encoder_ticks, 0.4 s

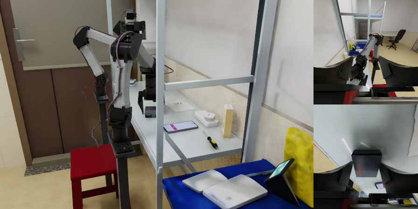R joints 47 101 61 -38 -6 -24, 216 -76 18, 7 22 -97, 95 -32 0, 86. L joints -21 65 45 70 64 -48, 181 65 405, -5 -94 34, -100 7 3, 86. Camera -158 -1241 530, 31 88 -36, 94 -33 0
2579,3196,2746,1616,1981,1776,86,1810,2784,2556,2841,2771,1497,86

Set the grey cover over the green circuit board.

2568,3144,2908,1355,1980,1764,87,1810,2784,2556,2841,2771,1497,87
